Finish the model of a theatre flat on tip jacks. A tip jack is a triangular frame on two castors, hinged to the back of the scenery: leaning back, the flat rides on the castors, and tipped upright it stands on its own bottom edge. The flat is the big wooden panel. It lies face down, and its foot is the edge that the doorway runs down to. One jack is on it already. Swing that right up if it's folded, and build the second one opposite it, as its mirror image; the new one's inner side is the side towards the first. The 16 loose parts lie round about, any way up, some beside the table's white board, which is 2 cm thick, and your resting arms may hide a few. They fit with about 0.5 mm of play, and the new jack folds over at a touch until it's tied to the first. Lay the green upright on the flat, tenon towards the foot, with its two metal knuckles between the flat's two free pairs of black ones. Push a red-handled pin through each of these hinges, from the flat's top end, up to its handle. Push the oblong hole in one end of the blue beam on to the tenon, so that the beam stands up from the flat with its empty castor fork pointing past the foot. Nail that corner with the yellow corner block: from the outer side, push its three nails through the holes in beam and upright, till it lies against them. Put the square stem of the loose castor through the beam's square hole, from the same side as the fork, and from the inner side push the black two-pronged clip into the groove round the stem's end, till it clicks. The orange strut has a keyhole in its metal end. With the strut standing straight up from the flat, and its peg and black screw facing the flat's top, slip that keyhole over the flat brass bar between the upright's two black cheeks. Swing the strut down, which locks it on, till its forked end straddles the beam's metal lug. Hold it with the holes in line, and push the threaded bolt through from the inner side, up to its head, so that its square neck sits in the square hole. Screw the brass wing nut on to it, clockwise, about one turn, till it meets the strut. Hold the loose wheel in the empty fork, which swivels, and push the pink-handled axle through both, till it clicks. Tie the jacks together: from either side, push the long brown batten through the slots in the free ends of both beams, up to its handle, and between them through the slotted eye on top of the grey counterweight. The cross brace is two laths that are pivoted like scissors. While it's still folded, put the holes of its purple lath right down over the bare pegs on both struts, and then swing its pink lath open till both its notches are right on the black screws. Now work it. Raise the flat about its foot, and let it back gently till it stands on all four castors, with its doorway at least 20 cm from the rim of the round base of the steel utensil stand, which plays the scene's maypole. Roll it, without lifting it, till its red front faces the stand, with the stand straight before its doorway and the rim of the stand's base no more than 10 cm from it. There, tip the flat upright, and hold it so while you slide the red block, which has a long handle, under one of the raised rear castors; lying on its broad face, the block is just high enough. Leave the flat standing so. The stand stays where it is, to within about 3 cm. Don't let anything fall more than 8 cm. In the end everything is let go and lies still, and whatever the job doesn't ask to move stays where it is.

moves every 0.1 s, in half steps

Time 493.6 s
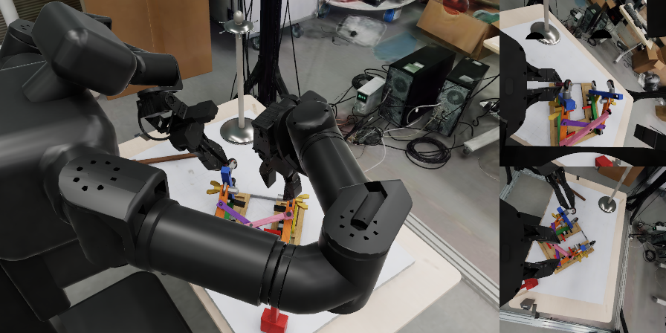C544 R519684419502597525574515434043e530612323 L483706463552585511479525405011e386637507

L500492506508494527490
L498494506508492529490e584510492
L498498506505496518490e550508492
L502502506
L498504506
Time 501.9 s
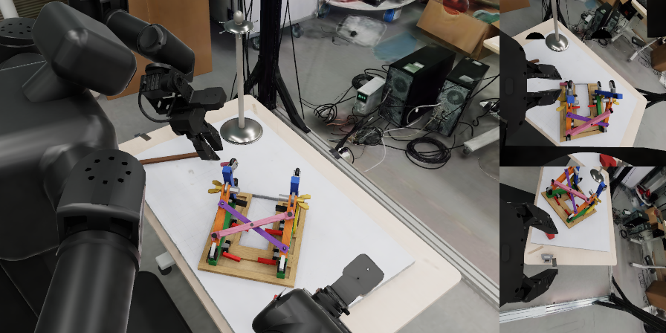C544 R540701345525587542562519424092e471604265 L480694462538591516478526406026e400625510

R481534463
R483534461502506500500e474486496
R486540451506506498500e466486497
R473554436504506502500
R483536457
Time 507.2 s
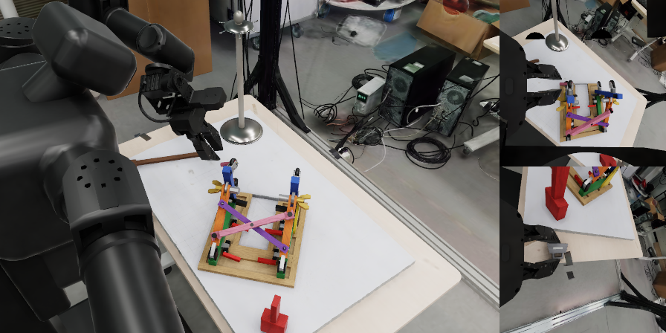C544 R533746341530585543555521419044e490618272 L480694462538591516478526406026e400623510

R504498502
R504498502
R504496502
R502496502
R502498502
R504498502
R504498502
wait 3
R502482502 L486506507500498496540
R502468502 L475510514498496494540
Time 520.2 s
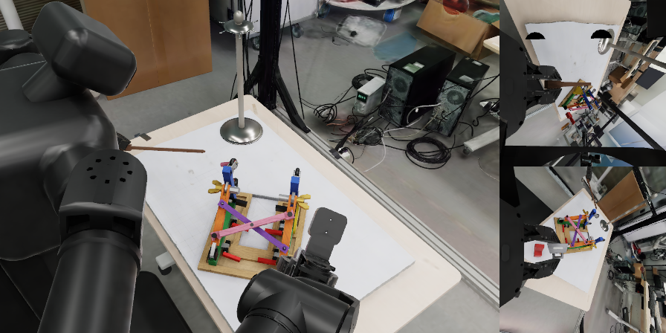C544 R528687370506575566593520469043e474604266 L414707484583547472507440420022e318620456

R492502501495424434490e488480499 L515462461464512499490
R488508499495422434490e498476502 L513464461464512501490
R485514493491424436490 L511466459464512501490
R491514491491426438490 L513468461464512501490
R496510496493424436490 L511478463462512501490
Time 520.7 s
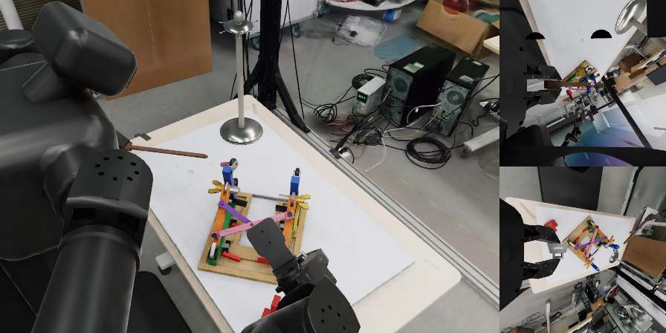C544 R527686371505575566576454546043e474601266 L418696473579531447498415448022e323618468

R500510496495426434490 L511486463464512501490
R502506498495426434490 L513498461464510501490
R504502498495426434490e535502509 L517502461462510499490
R508496501497428436490e533500510 L530514470476508500490
R506498500496436444490 L539520481490504501490
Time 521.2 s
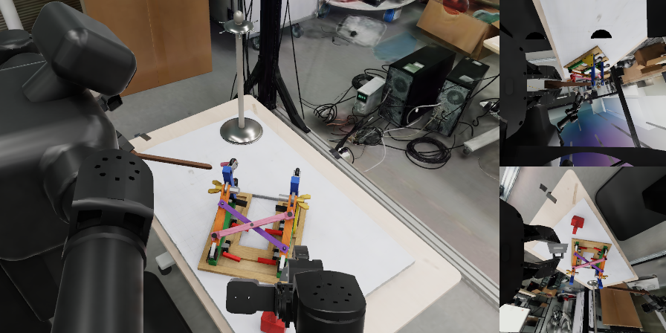C544 R525688370504575566495434575043e480602268 L424696464575514435495404473022e330622480

R508496503497454458490 L533514489
R508492505498448450490 L514506495e504510504
R504492506497430436490
R503490510497424432490
R503490512497422432490e498490500
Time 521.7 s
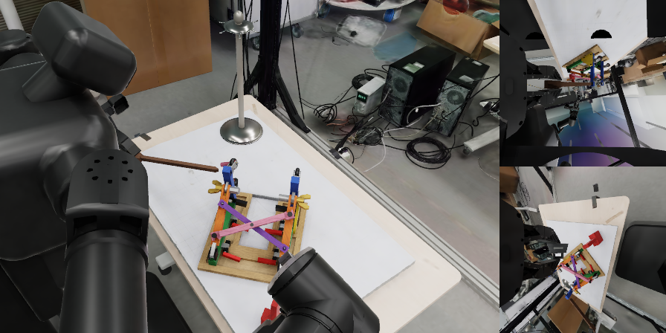C544 R527689369505575566431455557043e482605268 L427697464574513435494404474022e332624482

R499490510497422432490e490482499
R494496504495424432490
R489498517501450462490
R480504526504478496490
R488506525504488502490
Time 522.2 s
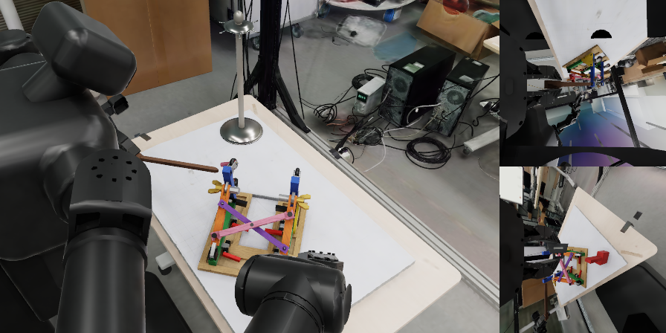C544 R526687374503574568401494510043e482603268 L427698464574514435495404474022e332624482

R493504519504492500490
R493506515502494502490
R493506513502494502490
R495504512502494502490
R493504513502494502490
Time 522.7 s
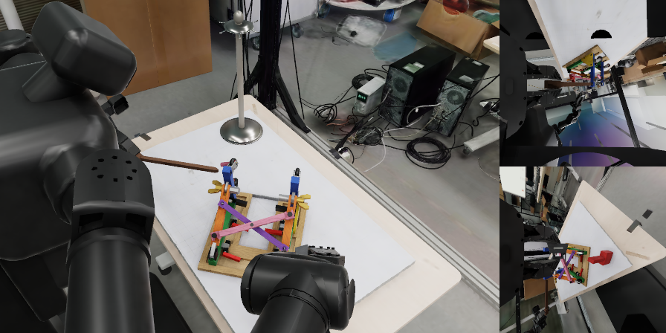C544 R525687377499572569400494504043e485604269 L427698464574514435495404474022e332624482

R495504512502494502490
R495504508
R496504502
R498504500
R498504500
hold
R496502500
R496502500
hold
R490504531506484500490
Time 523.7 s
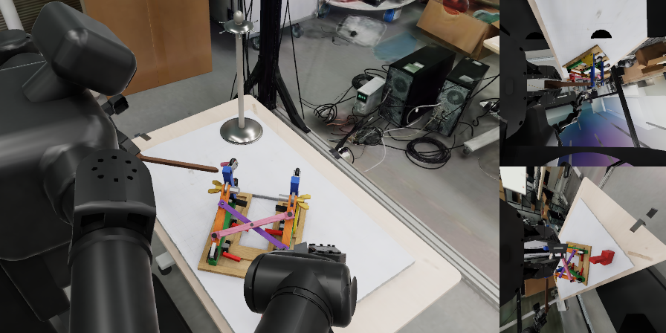C544 R525688379496571570400494500043e488605271 L427698464574514435495404474022e332624482

R482506560510470499490
R486506547508478499490
R487504545508478499490
R484506557510470499490
R488504547506478500490
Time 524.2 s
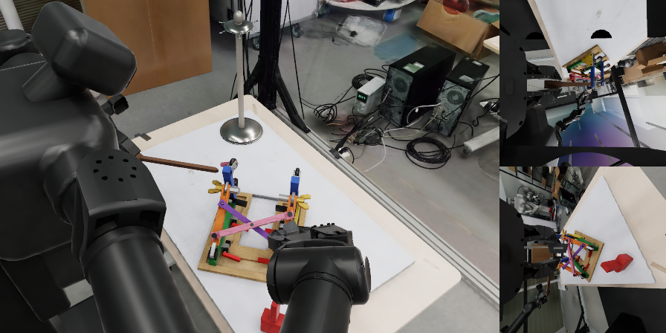C544 R521688393480565573403497476043e500610278 L427698464574514435495404474022e332624482

R487506545506480500490
R486506559510470497490
R488506547508478499490
R488506547506478500490
R484506559510470499490
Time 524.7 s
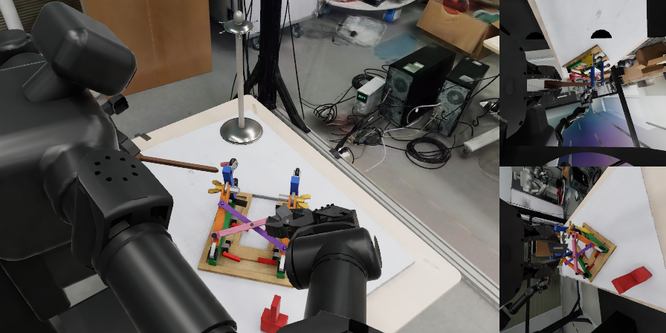C544 R518689406464561571411501455043e511615287 L427698464574514435495404474022e332624482

R486502549508478499490
R489508543506480500490
R484506557510470499490
R488506547508478499490
R490506547506480500490e524536552
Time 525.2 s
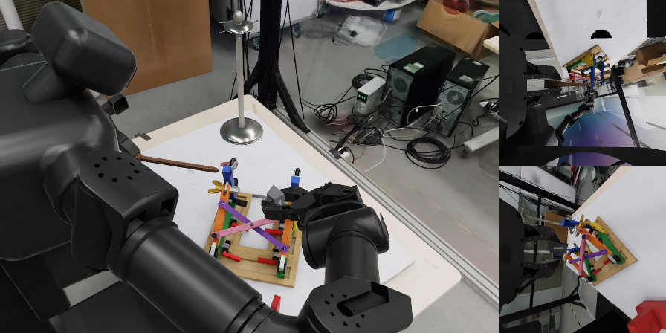C544 R514690418451556567421505438043e520621300 L427698464574514435495404474022e332624482

R486506557508470497490e527546570
R488498555510478499490
R492498553510480499490
R491500561512472497490
R490496553510478499490
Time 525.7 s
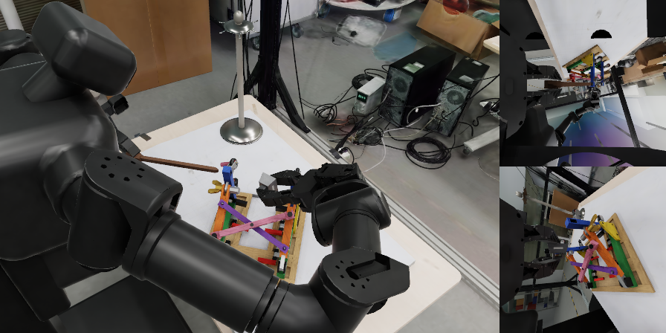C544 R510691431436552556440511421043e526631319 L427698464574514435495404474022e332624482

R492498553508480499490
R493500563512472497490
R490496555510478497490
R492498555508480499490
R493498561512472497490
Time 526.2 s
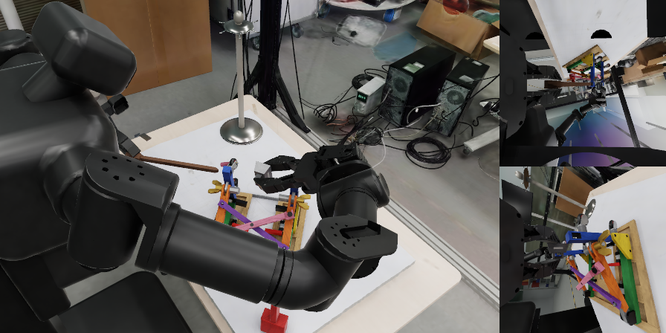C544 R508693441427550546456517412043e527636336 L427698464574514435495404474022e332624482

R490494557510480499490
R494498549508484499490
R495500544508482499490
R490498547508482499490
R495498535506488500490
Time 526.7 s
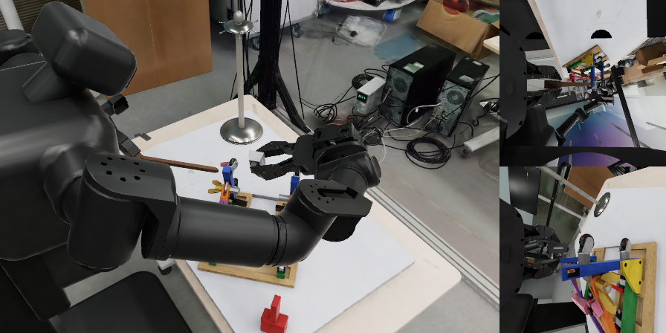C544 R504693453419548533476524406043e522641361 L427698464574514435495404474022e332624482

R497502514504496500490
R498506498504498502490
R499508490
R497506492e506492494
R498502494e510486493
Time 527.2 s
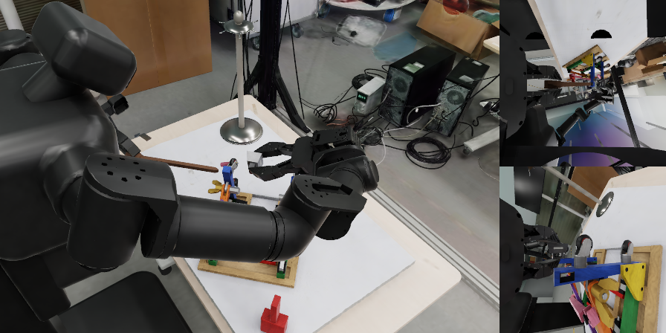C544 R503695453418546533477526406043e521642363 L427698464574514435495404474022e332624482

R499510486
R497508490
R497506492
R498504494
R500502496
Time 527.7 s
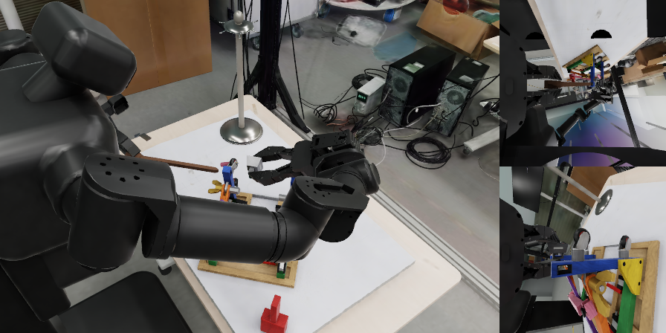C544 R503696451418547533478526406043e522641362 L427698464574514435495404474022e332624482

hold
hold
R500502496500498500490 L506502500
R497500492500498502490 L512502499
R497500490 L516500499
R497498488498498504490 L514498499498502500490
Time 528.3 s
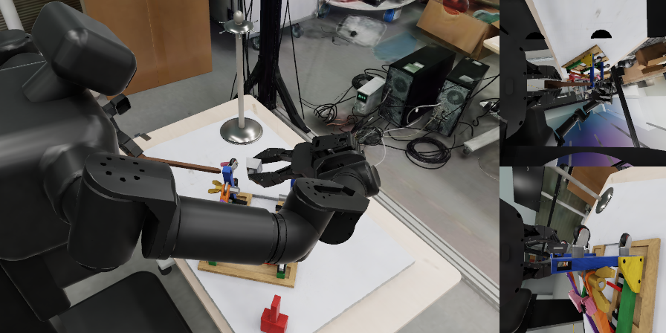C544 R503697449417546531479526406043e522641361 L429698463574514434495404474022e333624483

R499498490 L514498497
R499498492500500504490 L514500497
R500498496 L514502497
Re504488504 L516500497
R500496502e506484506 L522498496
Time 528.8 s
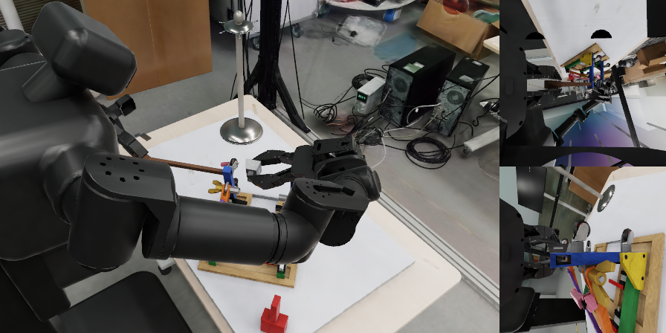C544 R502696448416544531478525406043e522641361 L433698463574513434495403475022e335625486

L526498496
L524500494
L520500494
R500496502 L516500497
R500498502 L510500499
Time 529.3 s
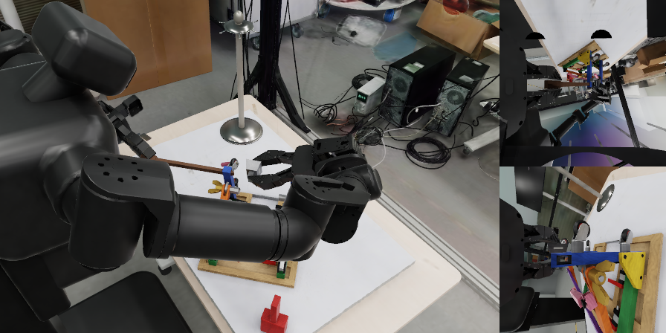C544 R502696448416545531479525406043e522640361 L437698462574513434495403475022e338626488

L508500497
L512500497
L514500497
Re502488506 L514500497
Re502488506 L508500499
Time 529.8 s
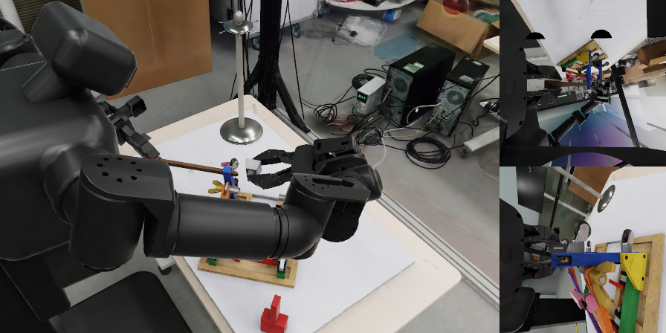C544 R502696448416544531478525406043e522639361 L440698461574513434495403475022e339626490

R502504498
hold
hold
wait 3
L510500499
L522500496
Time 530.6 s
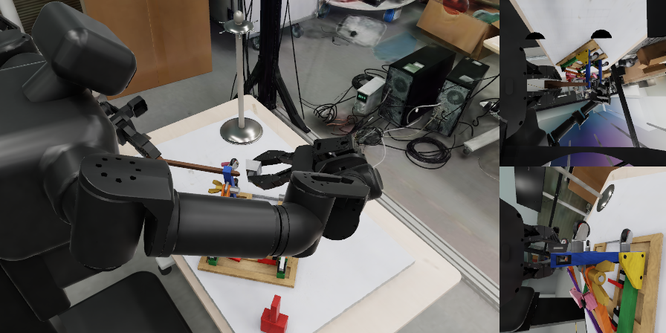C544 R502697448416545531479525406043e523639362 L442698461574513434495403475022e341626491

L526500494
L526500494
L520500494
L516500495
L514500495
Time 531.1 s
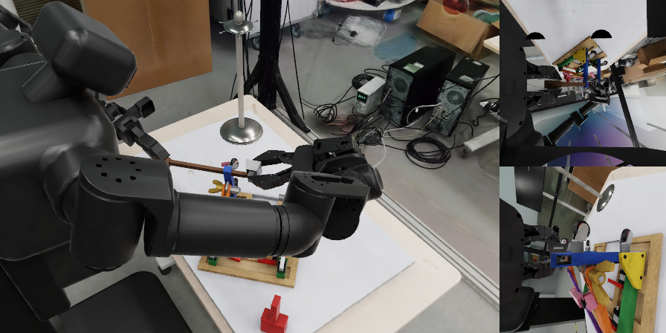C544 R502697448416545531479525406043e523638362 L447698460574513434495403475022e345626495

L514500495
L518500495
L520500494
L522500494
R494500500 L522500494
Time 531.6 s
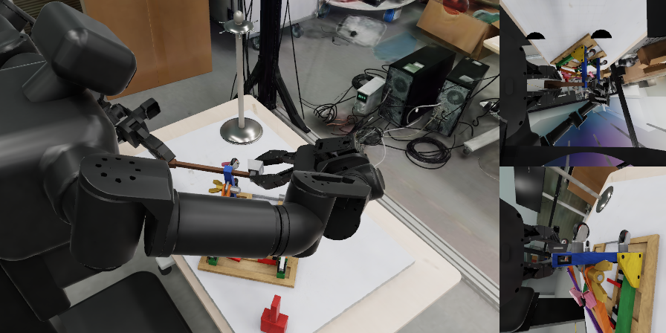C544 R503696448416545531478525406043e523638362 L451698459574513434495403475022e350625498

R492502501 L520498496
R496502500 L508500497
R496502500 L508500497
R494500500 L512500497
R494500500 L514500497
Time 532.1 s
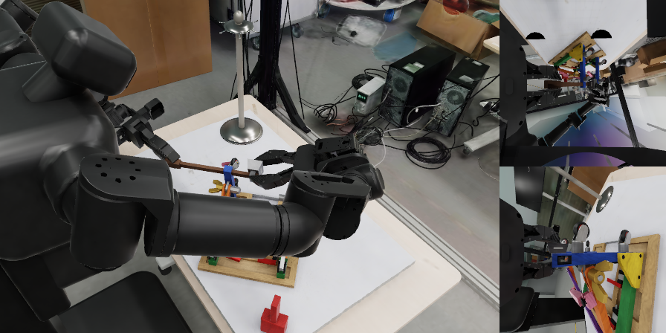C544 R503696448416545531478525406043e523638362 L454698458574513434495403475022e353624500

R494502500 L514498497
L506500498
hold
hold
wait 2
L514500495
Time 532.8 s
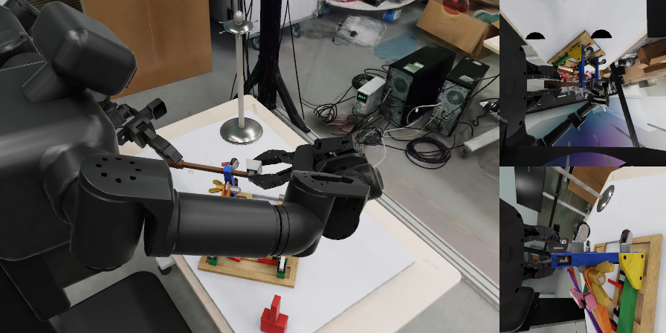C544 R503696448416545531478525406043e523638362 L456698458574513434495403475022e356624502

L528500494
L531500492
L531500492
L531500492
L533500491
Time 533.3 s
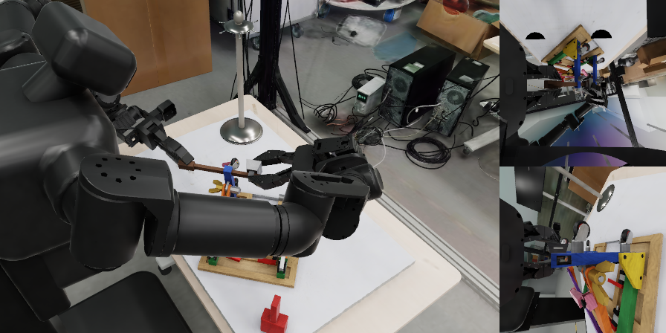C544 R503696448416545531479525406043e523639362 L464698456574513434495403475022e365623506

L531500492
L525500492
L520500494
L514500497
L512500497
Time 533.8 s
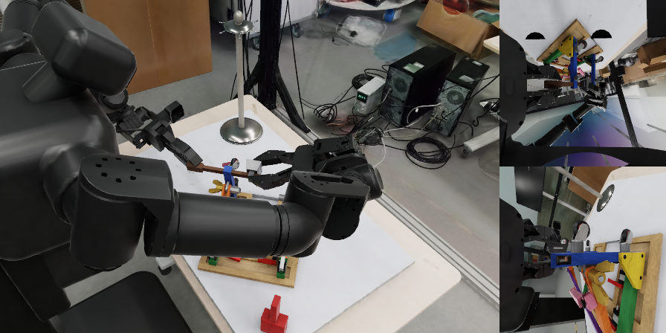C544 R503697448416545531479525406043e523639362 L469698455574513434495403475022e371623508

L512500497
L514500497
L516500497
L516500497
L510500497
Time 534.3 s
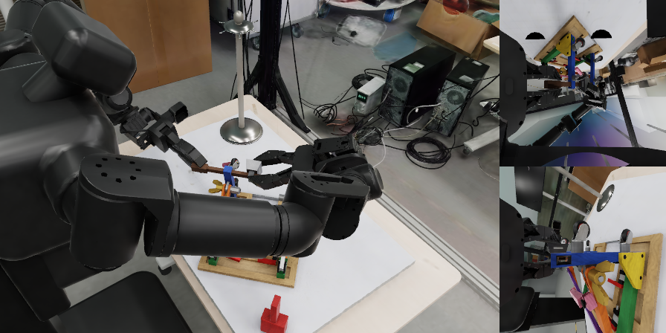C544 R503697448416545531479525406043e523639362 L472698454574513434495403475022e375623509

L504500500
hold
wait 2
L506500500
L512500497
L514500497
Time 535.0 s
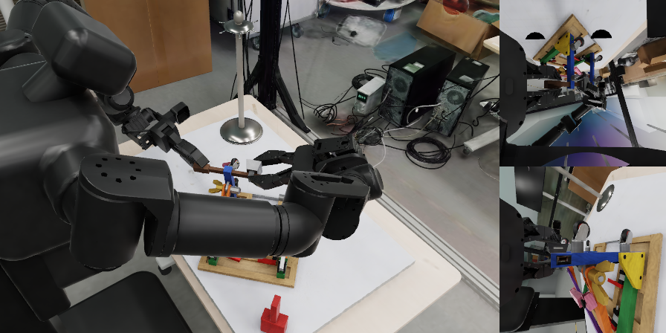C544 R503697448416545531479525406043e523639362 L473698454574513434495403475022e376623509

L514500497
L514500497
L514498497
L514498497
L518500497
